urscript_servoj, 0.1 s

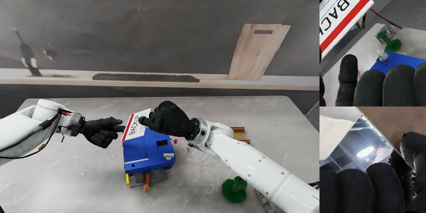R joints -56 -57 36 -83 -85 -15 -59, 436 43 297, 7 86 -50, -14 -49 -86, 0, tips 12 -141 177, 15 -144 174, 2 -129 114, 45 -151 89, 21 -128 75. L joints 37 -42 -22 -66 -62 36 -62, 452 112 255, -8 -87 49, -12 -48 -87, 30, tips -25 141 205, -24 171 193, -16 130 115, -2 131 104, 11 127 98. Camera 86 -10 711, 72 0 -70, 1 -100 1
servoj([-0.9733, -0.9939, 0.6207, -1.4399, -1.4767, -0.2686, -1.0275]) # right
rq_move(254) # right
set_thumb([0.012, -0.141, 0.177]) # right
set_index([0.015, -0.144, 0.174]) # right
set_middle([0.002, -0.129, 0.114]) # right
set_ring([0.045, -0.151, 0.089]) # right
set_little([0.021, -0.128, 0.075]) # right
servoj([0.6470, -0.7379, -0.3885, -1.1536, -1.0799, 0.6196, -1.0860]) # left
rq_move(176) # left
set_thumb([-0.025, 0.141, 0.205]) # left
set_index([-0.024, 0.171, 0.193]) # left
set_middle([-0.016, 0.130, 0.115]) # left
set_ring([-0.002, 0.131, 0.104]) # left
set_little([0.011, 0.127, 0.098]) # left

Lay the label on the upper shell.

rq_move(255) # right
set_thumb([0.011, -0.141, 0.177]) # right
set_index([0.015, -0.145, 0.175]) # right
servoj([0.6503, -0.7393, -0.4009, -1.1914, -1.0930, 0.6421, -1.0540]) # left
rq_move(170) # left
set_index([-0.024, 0.170, 0.193]) # left
set_little([0.011, 0.127, 0.097]) # left
